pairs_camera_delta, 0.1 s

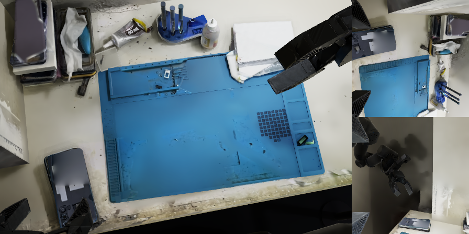R 123 -48 587, -88 48 1, 13 22 97, 108. L -191 137 687, 18 -41 89, 97 -5 -22, 100. Camera 852, 0 -29 -96

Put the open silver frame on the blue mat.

R: position x=+0 y=+0 z=+0 rotation rx=+0.1 ry=+0.0 rz=+0.0 | L: position x=-6 y=-1 z=+11 rotation rx=-1.1 ry=-0.7 rz=-2.3 grip=-1
